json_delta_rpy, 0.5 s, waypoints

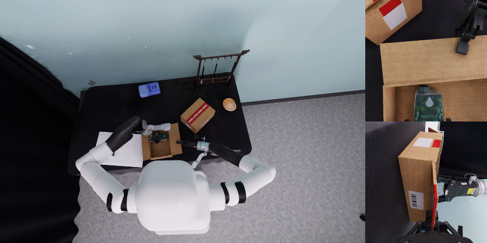R 318 -11 72, 26 95 -19, -3 21 98, 4. L 377 125 55, 1 -31 -95, -100 -2 -1, 66. Camera 31 -42 1264, 34 -1 -94, -6 -100 -1

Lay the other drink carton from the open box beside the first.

{"right": {"position": {"x": -0.4, "y": 0.2, "z": 0.3}, "rotation": {"roll": 0.2, "pitch": -0.3, "yaw": -0.3}, "grip": 0.00}, "left": {"position": {"x": 0.5, "y": 0.3, "z": -10.3}, "rotation": {"roll": 0.0, "pitch": 0.2, "yaw": -0.2}, "grip": 0.88}}
